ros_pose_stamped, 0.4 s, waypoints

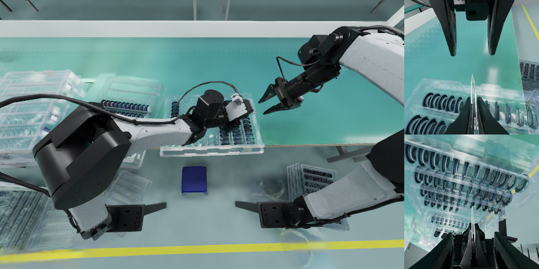R 352 -232 161, 0 52 -85, -95 -26 -16, 43. L 339 -166 126, 31 -91 -29, -95 -27 -15, 6. Camera 62 4 550, 42 -2 -91, -2 -100 1
right_pose: {position: {x: 0.3524, y: -0.2319, z: 0.1605}, orientation: {x: -0.779, y: 0.565, z: 0.159, w: 0.221}}
right_gripper: {position: 0.0433}
left_pose: {position: {x: 0.3389, y: -0.1665, z: 0.1262}, orientation: {x: 0.613, y: -0.520, z: 0.510, w: 0.307}}
left_gripper: {position: 0.0064}

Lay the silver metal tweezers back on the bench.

right_pose: {position: {x: 0.3508, y: -0.2109, z: 0.1269}, orientation: {x: -0.779, y: 0.565, z: 0.161, w: 0.219}}
right_gripper: {position: 0.0442}
left_pose: {position: {x: 0.3384, y: -0.1670, z: 0.1264}, orientation: {x: 0.612, y: -0.521, z: 0.510, w: 0.306}}
left_gripper: {position: 0.0046}
